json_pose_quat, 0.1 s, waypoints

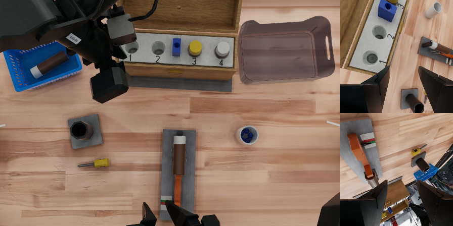R -104 28 127, 60 37 -71, -2 89 45, 44. L 167 91 161, -18 -44 -88, -92 -23 30, 44. Camera 2 1 858, 11 0 -99, 0 -100 0
{"right": {"position": [-0.104, 0.028, 0.127], "rotation": [0.311, 0.063, 0.921, 0.224], "gripper": 0.044}, "left": {"position": [0.167, 0.091, 0.161], "rotation": [0.238, 0.782, -0.573, 0.059], "gripper": 0.044}}

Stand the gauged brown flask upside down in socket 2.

{"right": {"position": [-0.104, 0.027, 0.127], "rotation": [0.311, 0.063, 0.922, 0.224]}, "left": {"position": [0.175, 0.095, 0.164], "rotation": [0.239, 0.765, -0.593, 0.081]}}
